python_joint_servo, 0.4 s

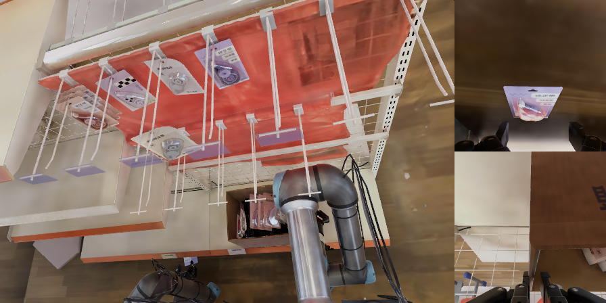R joints 93 10 121 -274 -93 2, 426 -156 266, 80 0 -60, 0 100 0, 16. L joints 140 52 53 -246 -121 23, 259 597 -62, 82 17 -54, -21 98 -1, 74. Camera 109 -233 1593, 42 29 -86, -2 -94 -33
right.servo_j([1.625, 0.179, 2.106, -4.784, -1.618, 0.034])
right.gripper.move(0.016)
left.servo_j([2.437, 0.913, 0.929, -4.296, -2.116, 0.399])
left.gripper.move(0.074)

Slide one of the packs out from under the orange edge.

right.servo_j([1.914, 0.160, 2.170, -4.879, -1.920, 0.159])
right.gripper.move(0.036)
left.servo_j([2.339, 1.033, 0.581, -4.084, -2.128, 0.397])
